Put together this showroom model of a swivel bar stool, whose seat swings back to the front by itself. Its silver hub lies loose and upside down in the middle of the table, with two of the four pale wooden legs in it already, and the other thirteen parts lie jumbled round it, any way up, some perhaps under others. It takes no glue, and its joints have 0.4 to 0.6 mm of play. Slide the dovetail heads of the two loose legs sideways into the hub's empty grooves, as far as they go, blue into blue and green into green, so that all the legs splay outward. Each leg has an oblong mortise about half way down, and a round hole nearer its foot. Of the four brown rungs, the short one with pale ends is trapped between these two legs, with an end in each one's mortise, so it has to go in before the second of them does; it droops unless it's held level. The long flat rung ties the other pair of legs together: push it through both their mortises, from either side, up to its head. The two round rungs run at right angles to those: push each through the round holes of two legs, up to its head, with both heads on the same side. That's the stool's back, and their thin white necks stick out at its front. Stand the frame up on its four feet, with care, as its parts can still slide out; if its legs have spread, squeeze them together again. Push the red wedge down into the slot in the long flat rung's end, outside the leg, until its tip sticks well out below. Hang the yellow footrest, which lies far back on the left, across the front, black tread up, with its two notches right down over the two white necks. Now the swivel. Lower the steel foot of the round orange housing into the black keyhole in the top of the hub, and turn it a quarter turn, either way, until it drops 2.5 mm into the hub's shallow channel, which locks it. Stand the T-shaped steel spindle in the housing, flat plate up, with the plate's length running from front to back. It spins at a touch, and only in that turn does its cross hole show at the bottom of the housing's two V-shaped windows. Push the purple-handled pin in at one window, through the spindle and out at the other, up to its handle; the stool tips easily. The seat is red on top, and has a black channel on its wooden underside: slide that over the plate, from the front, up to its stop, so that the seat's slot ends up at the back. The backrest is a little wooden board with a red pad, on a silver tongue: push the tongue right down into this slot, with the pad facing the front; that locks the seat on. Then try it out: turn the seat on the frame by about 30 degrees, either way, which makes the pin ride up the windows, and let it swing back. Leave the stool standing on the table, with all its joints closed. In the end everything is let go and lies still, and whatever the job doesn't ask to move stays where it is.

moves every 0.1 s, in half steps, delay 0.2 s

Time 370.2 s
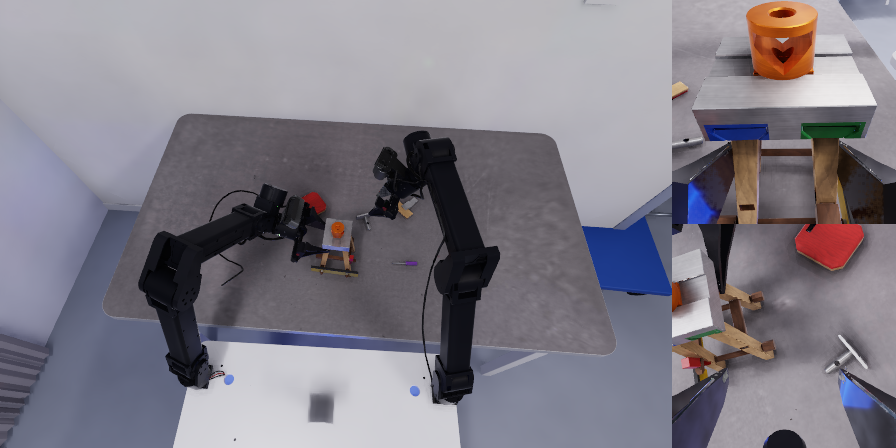C560 R524703378445584505539520590069 L494716359590541488487499401061

R514548535489538478500 L498508500
R510552534491540478500 L498508500
R506552534493540478500 L498508500
R499554532495540478500 L498508500
R495558530495540478500 L498508500
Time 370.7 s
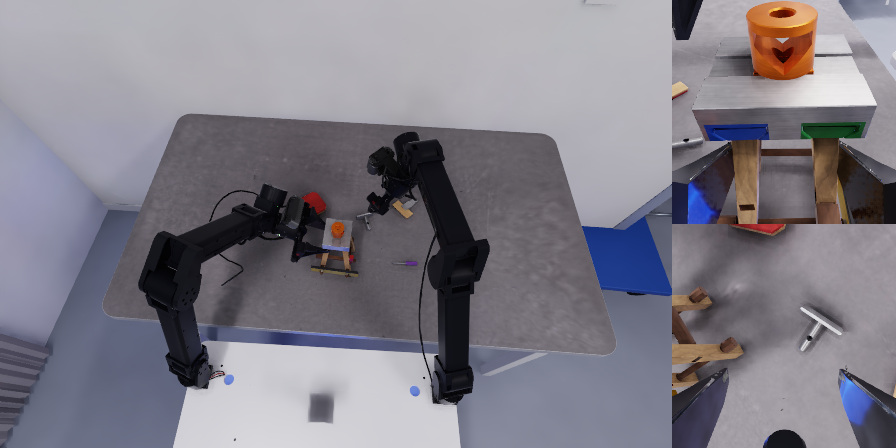C560 R527712384461592510566520572069 L494716359590541488487499401061

R491558528497542478500 L498508500
R491560528499542480500 L498508500
R491558526503542482500 L498508500
R493554526505538484500 L498508500
R495542524505530486500 L498508500
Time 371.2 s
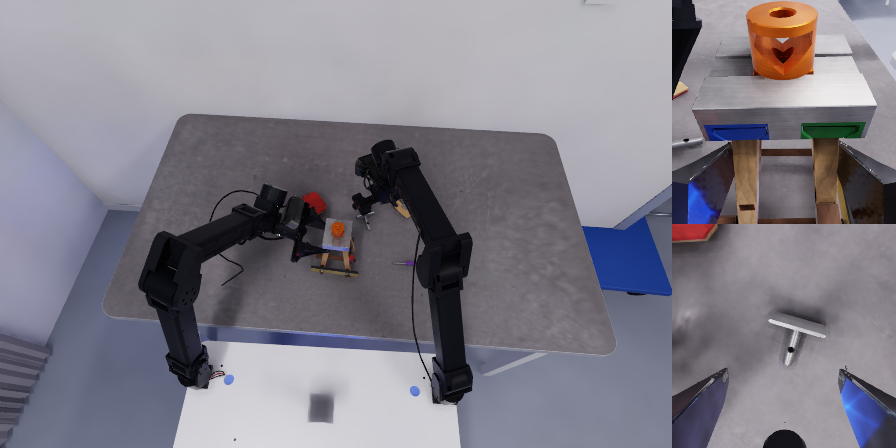C560 R524724389479596516587511548069 L494716359590541488487499401061

R499536520504520490500 L498508500
R505532516504512492500 L498508500
R505530514504508494500 L498508500
R503528512504506494500 L498508500
R503526512504506494500 L498508500
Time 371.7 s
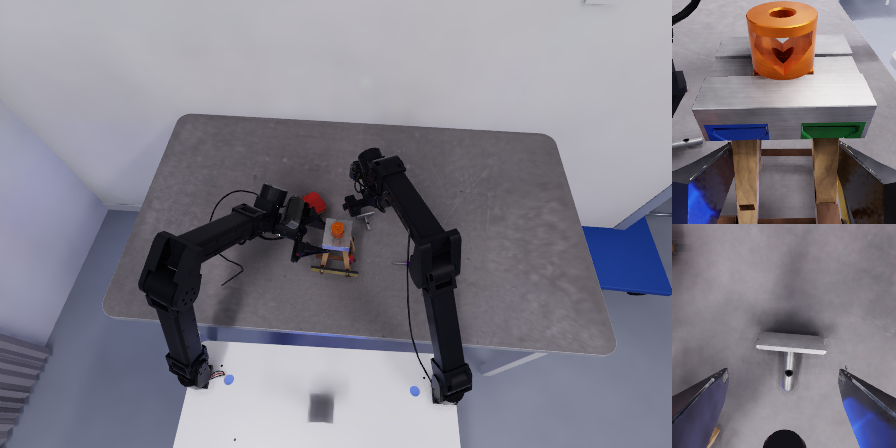C560 R521732392488597520595505532069 L494716359590541488487499401061

R503524512504506494500 L498508500
R503524512504506494500 L498508500
R502522510504504494500 L498508500
R504518508502504494500 L498508500
R506512508502502494500 L498508500
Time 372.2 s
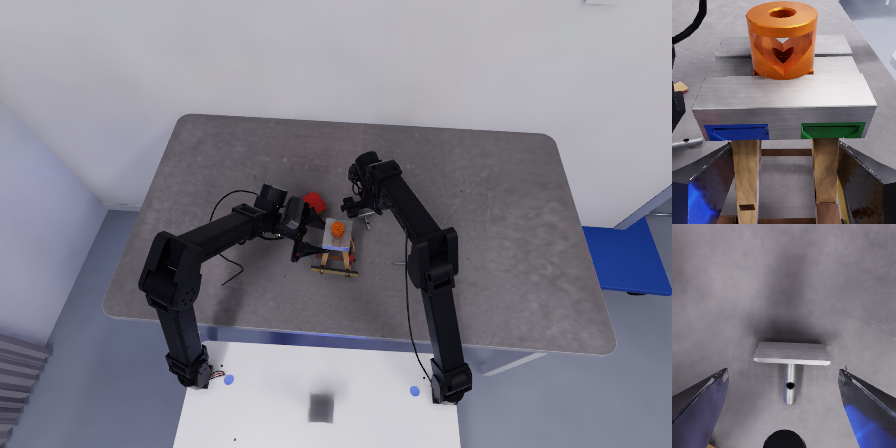C560 R521735392489597521596504529069 L494716359590541488487499401061

R506510508 L498508500
R506508506 L498508500
R506508506 L498508500
R506508506 L498508500
R504506504 L498508500
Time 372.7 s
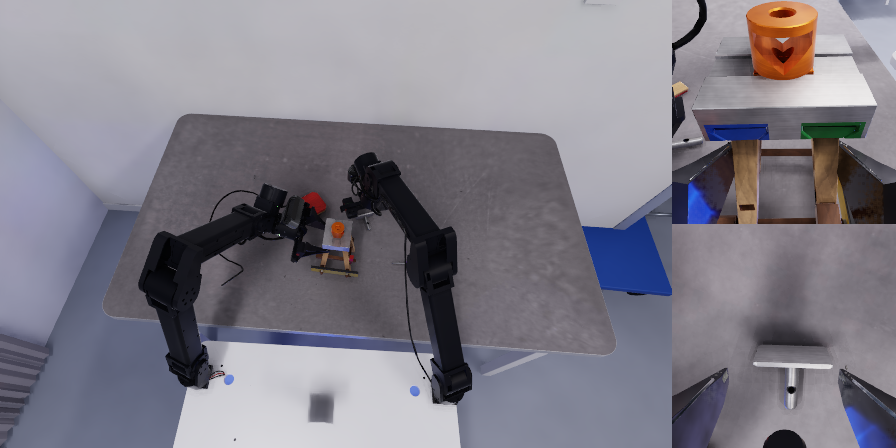C560 R521736393490597521596504529069 L494716359590541488487499401061

R502504504 L498508500
L498508500
L498508500
L498508500
L498508500
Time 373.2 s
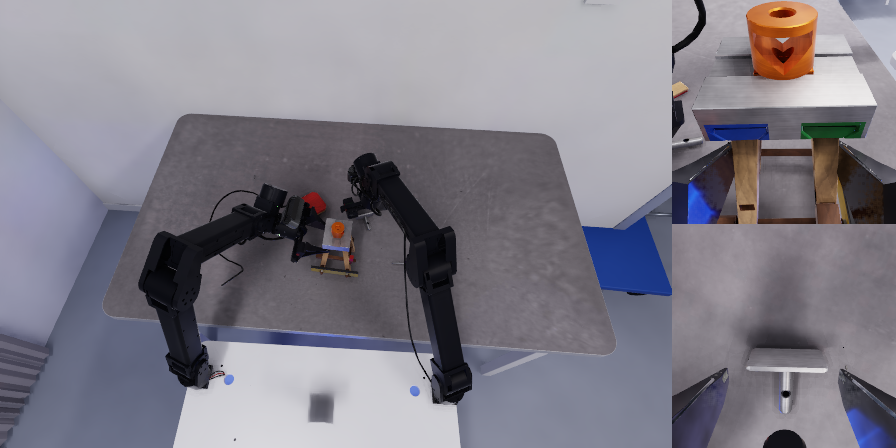C560 R521737393492597522596502528069 L494716359590541488487499401061

L498508500
R502514502 L498508500
R500524504500502498500 L498508500
R500526506 L498508500
R500520506500504498500 L498508500
R500512506 L498508500
R500512504 L498508500
R498510506 L498508500
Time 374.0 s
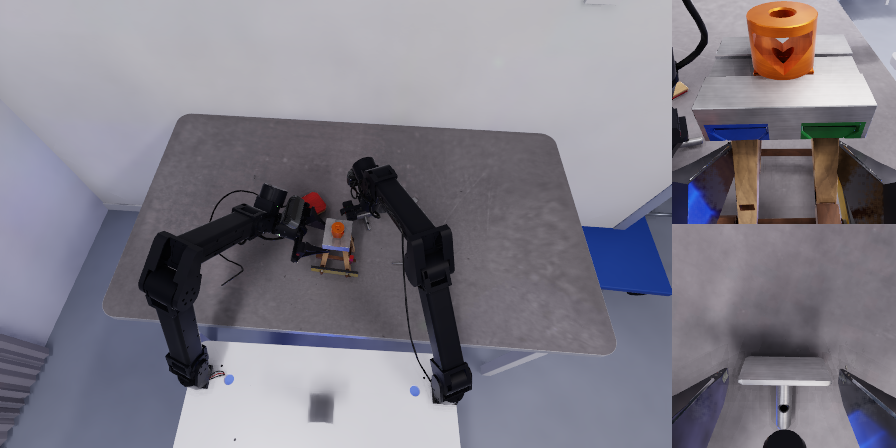C560 R521743394494597521596500527069 L494716359590541488487499401061

R498512506 L498508500
R500516504 L498508500
R500510502 L498508500
R500504502500502502460 L498508500
R500498502500502502460 L498508500
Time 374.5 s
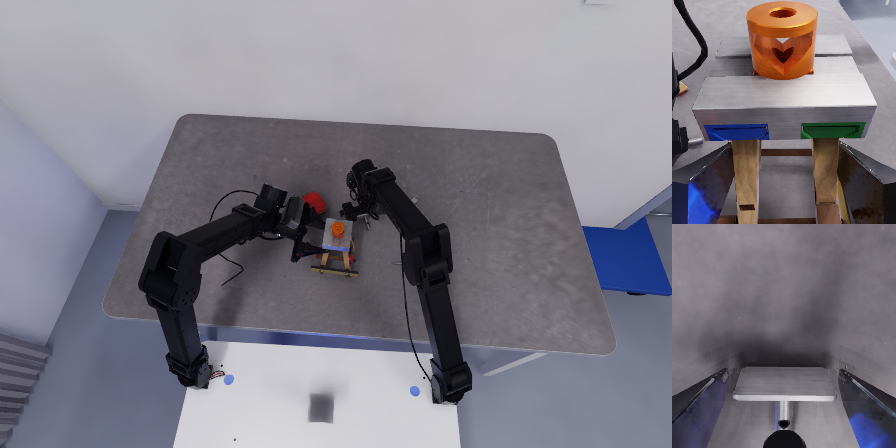C560 R521746395494597522596500527069 L494716359590541488487499401061

R500498500500502500460 L498508500
R502498500500502500460 L498508500
R500498500500502502460 L498508500
R500498500500502500460 L498508500
L498508500
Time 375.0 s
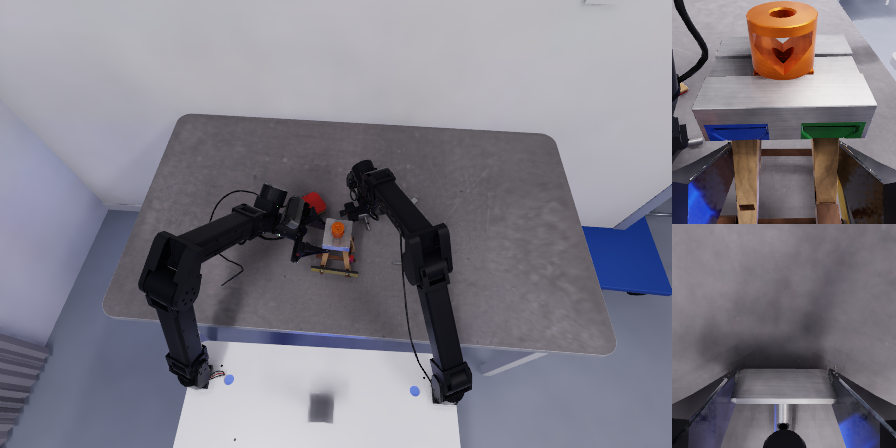C560 R521746395494597522596500527055 L494716359590541488487499401061

L498508500
L498508500
L498508500
L498508500
L498508500
L498508500
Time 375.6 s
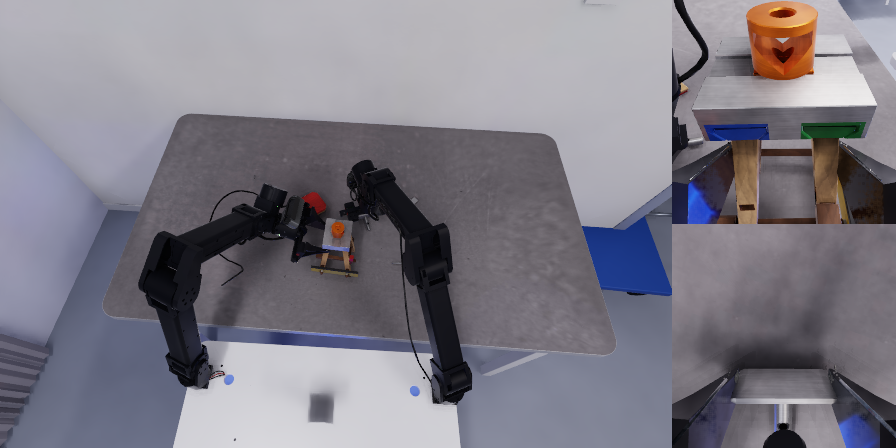C560 R521746395494597522597500526055 L494716359590541488487499401061

L498508500
L498508500
L498508500
L498508500
L498508500
L498508500
R500482500 L498508500
R502466500 L498508500
R490448502507496512490 L498508500
R478440505511496524490 L498508500
R466434512517492531490 L498508500
R467440514520490535490 L498508500
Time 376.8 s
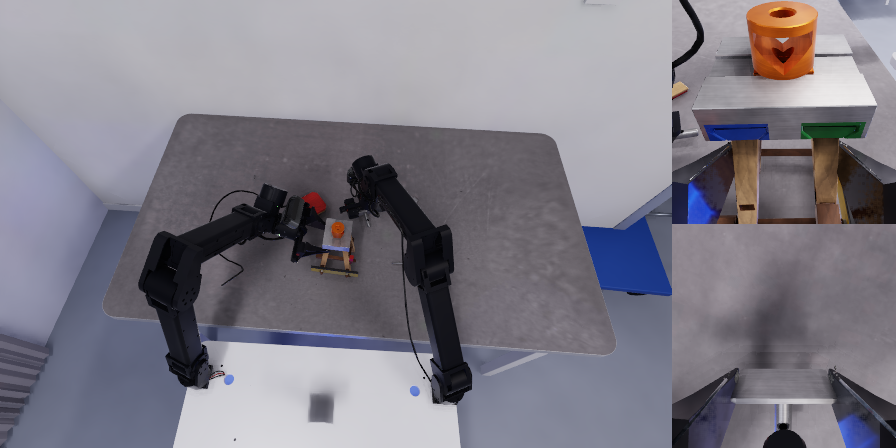C560 R519738395488596525596505527055 L494716359590541488487499401061

R466444512520488535490 L498508500
R466442510522488535490 L498508500
R466436506526486535490 L498508500
R466434504526484535490 L498508500
R470430499528482533490 L498508500
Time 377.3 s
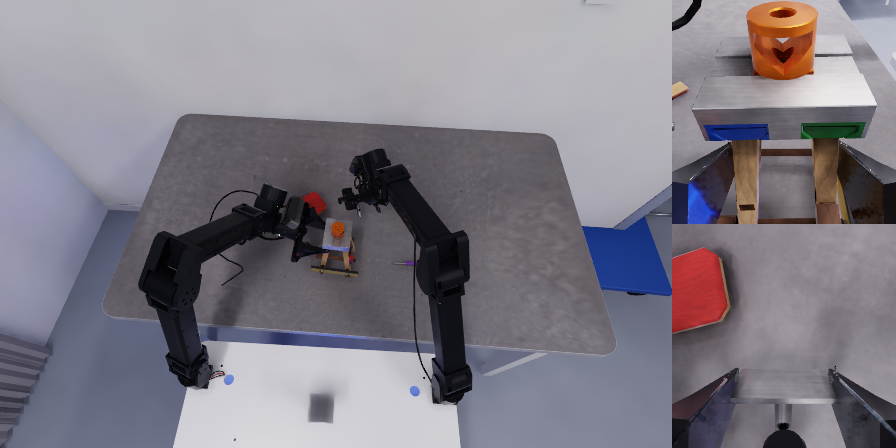C560 R512727397464587535591524535055 L494716359590541488487499401061

R472430495528482533490 L498508500
R475428489527480531490 L498508500
R477426485529480531490 L498508500
R479426477529480529490 L498508500
R479426473529478529490 L498508500
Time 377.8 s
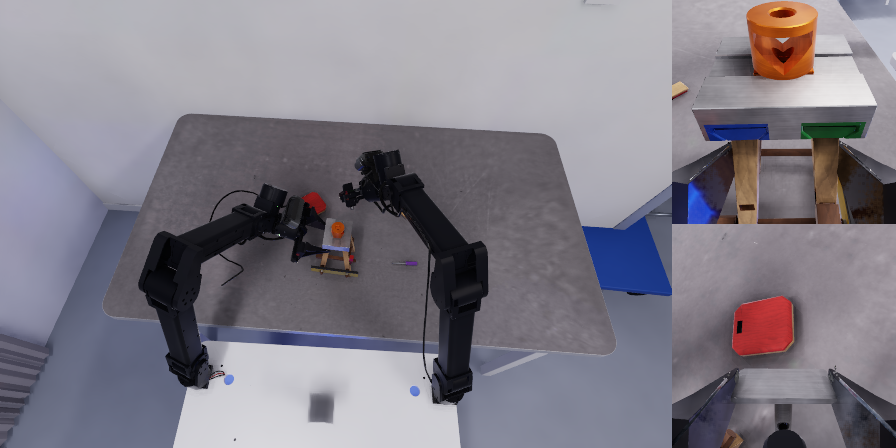C560 R505711394438565544576538552055 L494716359590541488487499401061

R483426469531476529490 L498508500
R486428465531476527490 L498508500
R488430458533476525490 L498508500
R490430452533474523490 L498508500
R494434448535474522490 L498508500
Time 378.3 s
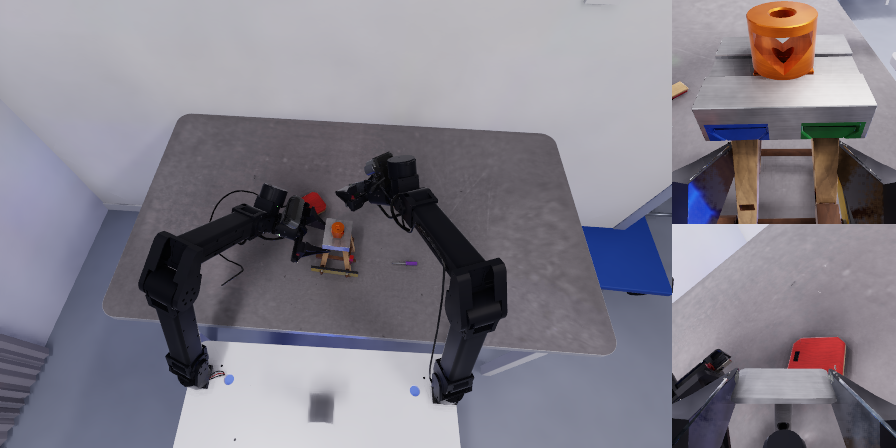C560 R502698387421544543560540569056 L494716359590541488487499401061

R495438444535474520490 L498508500
R495444440535474518490 L498508500
R497446436535474518490 L498508500
R499452434535472516490 L498508500
R499456434537472514490 L498508500
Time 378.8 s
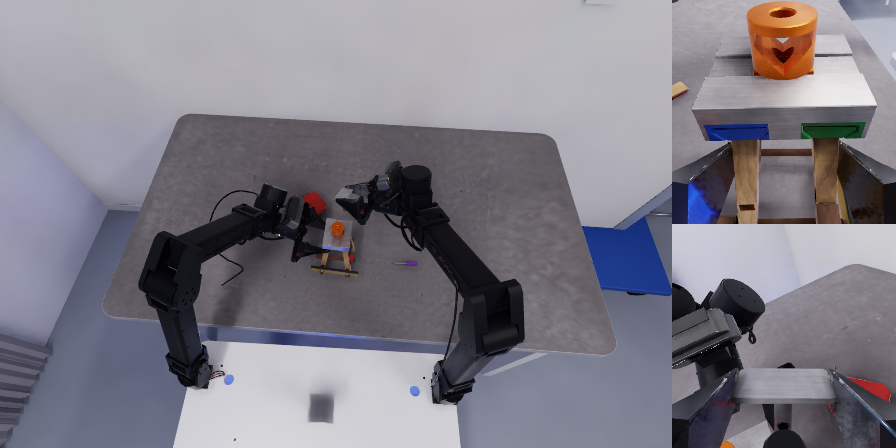C560 R500685374408519534538529588056 L494716359590541488487499401061

R500472456524482509490 L498508500
R496480460524482509490 L498508500
R494486458526482509490 L498508500
R494486462522482507490 L498508500
R491494478520486505490 L498508500
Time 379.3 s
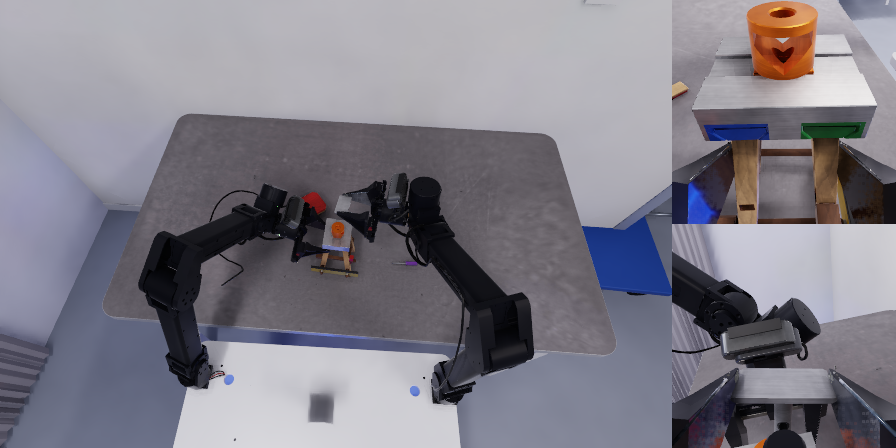C560 R499680363402505521521513597056 L494716359590541488487499401061

R485508487518488505490 L498508500
R486516491514488505490 L498508500
R490510492512492503490 L498508500
R496506494508494502490 L498508500
R498510496504496502490 L498508500
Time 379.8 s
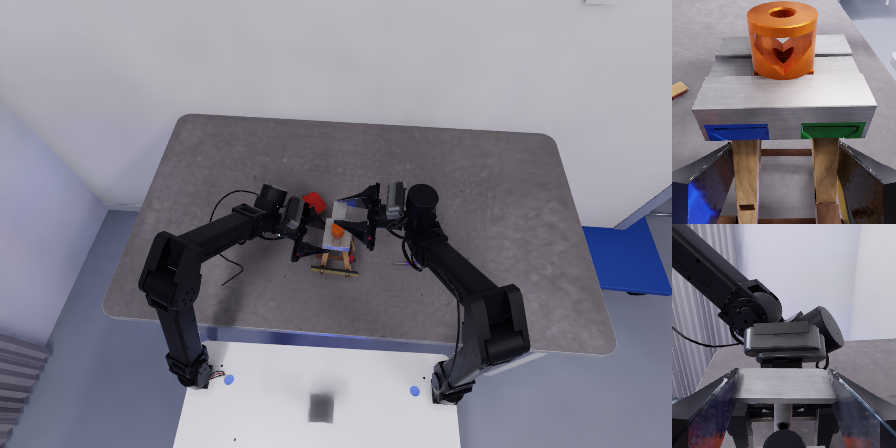C560 R497681361401500513513504599056 L494716359590541488487499401061

R500516496 L498508500
R500514496 L498508500
R500510496 L498508500
R500504494 L498508500
R502502494 L498508500
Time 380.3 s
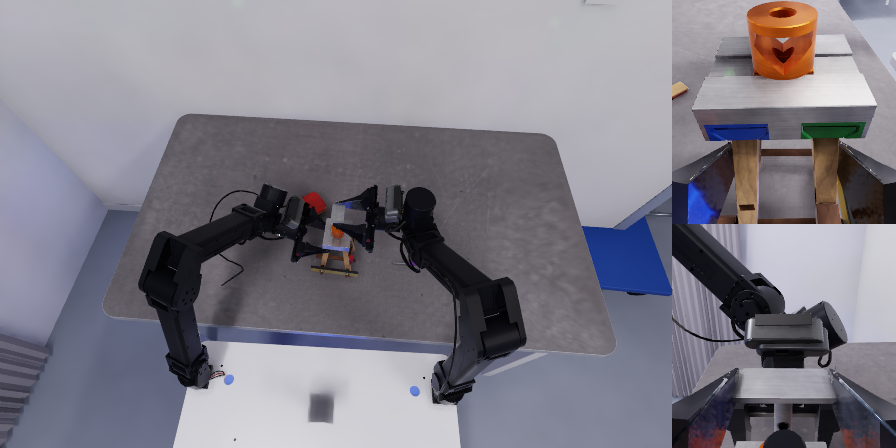C560 R496685361401499511511502599056 L494716359590541488487499401061

R502500496 L498508500
R502498496 L498508500
R502498496 L498508500
R500498496 L498508500
L498508500
L498508500
L498508500
L498508500
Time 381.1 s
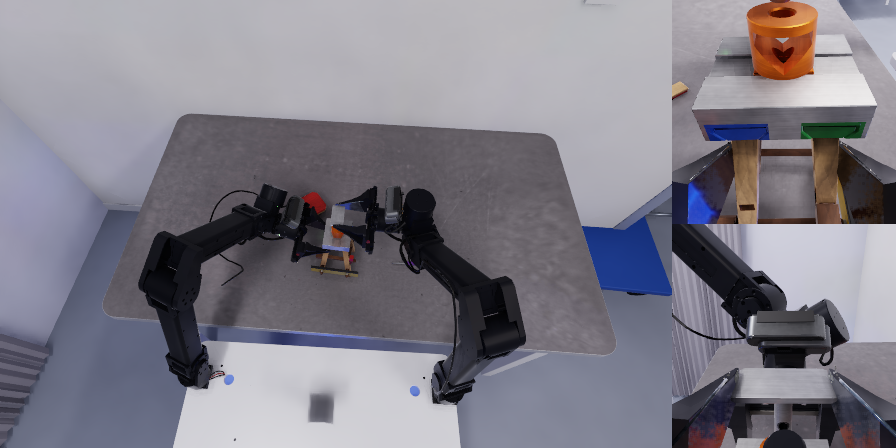C560 R496685360401499511511502599056 L494716359590541488487499401061

L498508500
L498508500
L498508500
R502504500 L498508500
R502508502502500498490 L498508500
R502512502 L498508500
R502514502 L498508500
R500516502 L498508500
R500514502 L498508500
R500510502 L498508500
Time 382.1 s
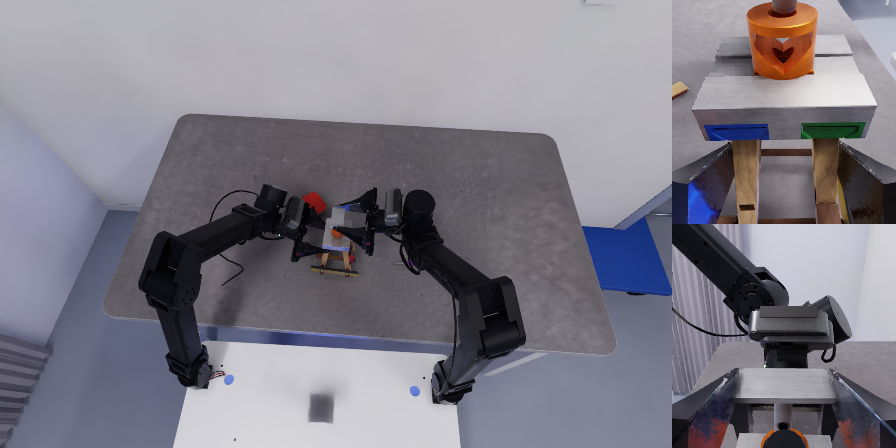C560 R496687360401499510510501599056 L494716359590541488487499401061

R502508502 L498508500
R502506502 L498508500
R500504502 L498508500
R500504502 L498508500
R500504502 L498508500
L498508500
L498508500
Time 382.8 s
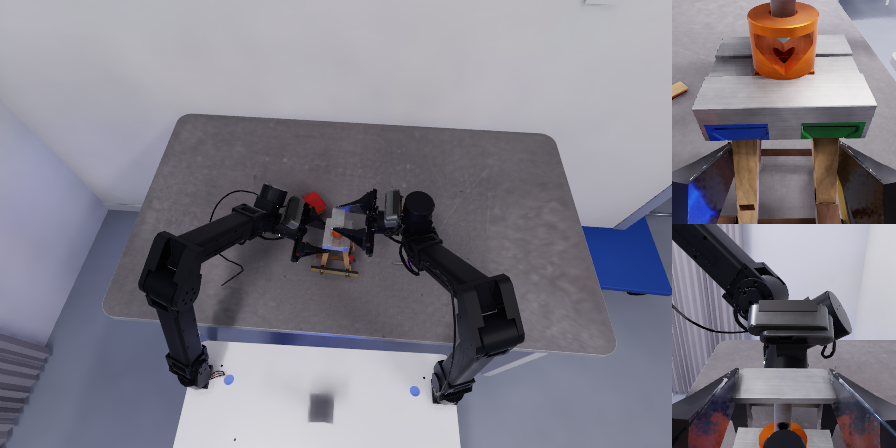C560 R496688360401499510510500599056 L494716359590541488487499401061

L498508500
L498508500
L498508500
L498508500
L498508500
R500506500 L498508500
R500512500 L498508500
R500514500 L498508500
R500516500 L498508500
R502516500 L498508500
R502516502 L498508500
R500508500 L498508500
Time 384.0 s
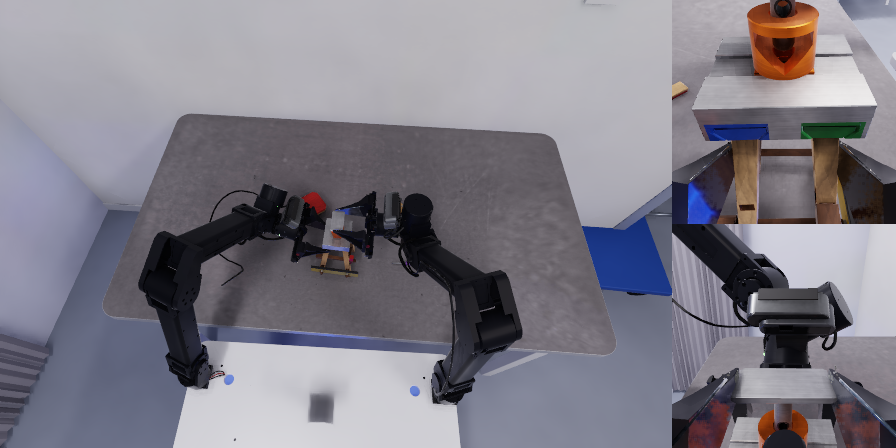C560 R496691360401500510510501599056 L494716359590541488487499401061

L498508500
L498508500
L498508500
L498508500
L498508500
L498508500
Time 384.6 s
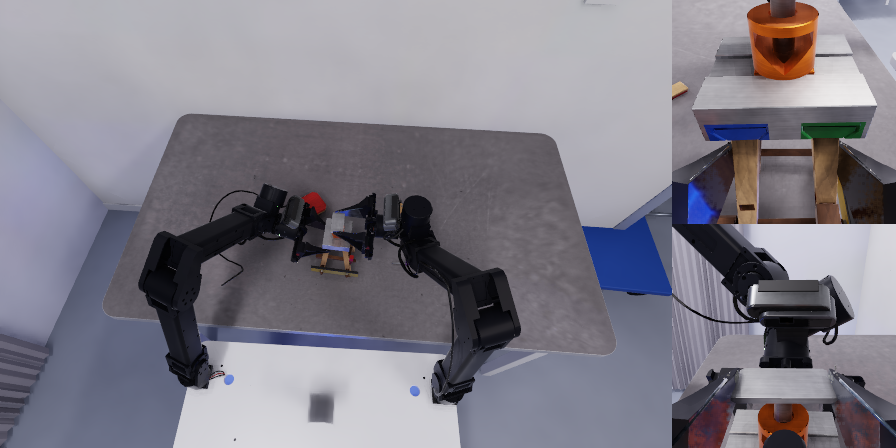C560 R496692360400500510510501600056 L494716359590541488487499401061

L498508500
L498508500
L498508500
L498508500
L498508500
L498508500
L498508500
R500506500 L498508500
R500512500 L498508500
R500514500 L498508500
R500516502 L498508500
R500516502498502500490 L498508500
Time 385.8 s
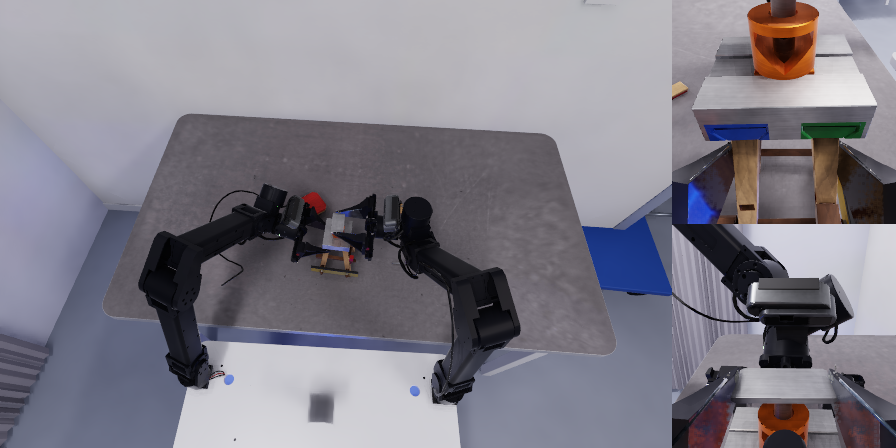C560 R496694360401500510510500599056 L494716359590541488487499401061

R500514502 L498508500
R500508502 L498508500
R500506500 L498508500
R500504500 L498508500
R500504500 L498508500
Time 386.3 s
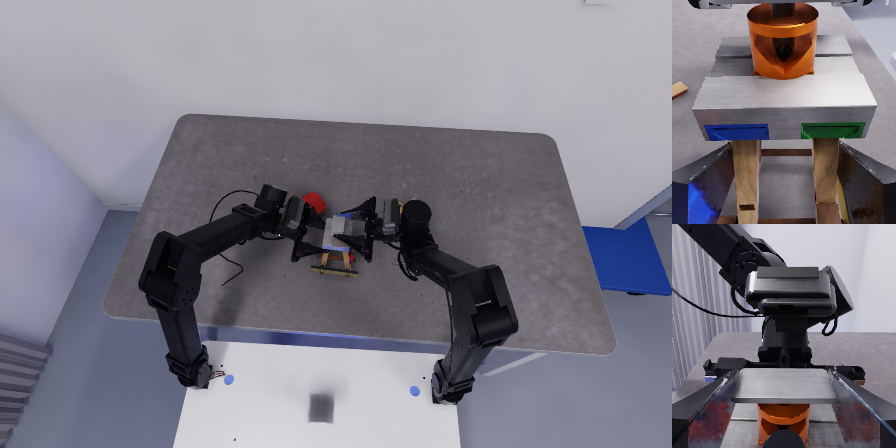C560 R496695360401499511511500599056 L494716359590541488487499401061

R500504500 L498508500
L498508500
L498508500
L498508500
L498508500
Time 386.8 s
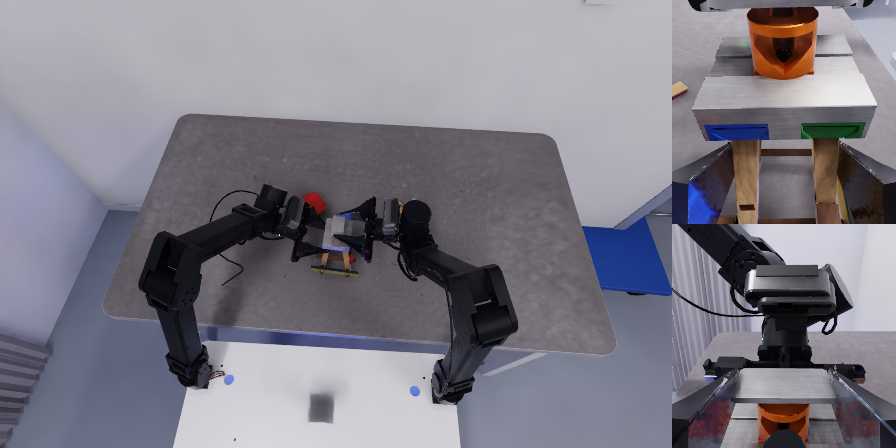C560 R496696360401500511511501599056 L494716359590541488487499401061

L498508500
L498508500
L498508500
L498508500
R500500500500500500514 L498508500
R500500500500500500509 L498508500
R500500500500500500507 L498508500
L498508500
L498508500
L498508500
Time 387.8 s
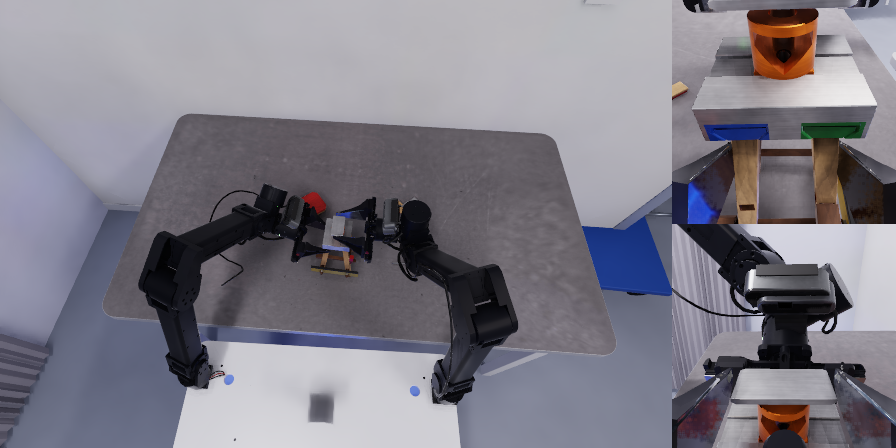C560 R496696360401500511511501599063 L494716359590541488487499401061

L498508500
L498508500
L498508500
L498508500
L498508500
L498508500
L498508500
L498508500
L498508500
L498508500
L498508500
L498508500
L498508500
R522500497 L498508500
R544500494 L498508500
R554500490502502498487 L498508500
R551502488504502496487 L498508500
R549512488504506494492 L498508500
R549520488502510492500 L498508500
R550530506503514488486 L498508500
